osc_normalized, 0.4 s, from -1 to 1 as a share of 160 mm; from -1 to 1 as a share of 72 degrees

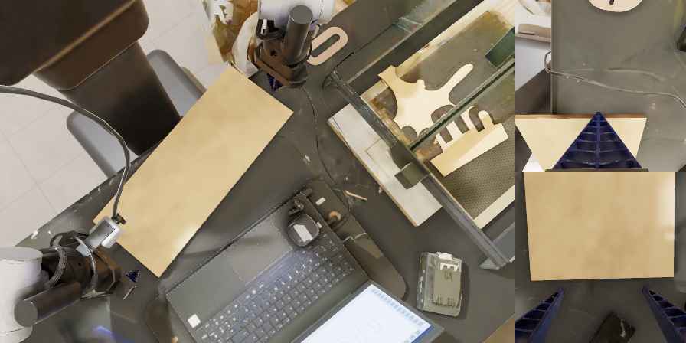R 261 -244 26, -5 33 -94, 98 17 0, 103. L 200 253 24, 1 -8 -100, 98 18 0, 0. Camera 452 -25 863, -15 14 -98, 66 75 0

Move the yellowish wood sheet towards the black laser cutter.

[-0.029, 0.000, -0.024, 0.001, 0.001, -0.001, -1.00, -0.001, 0.000, -0.023, 0.000, 0.000, 0.000, 1.00]
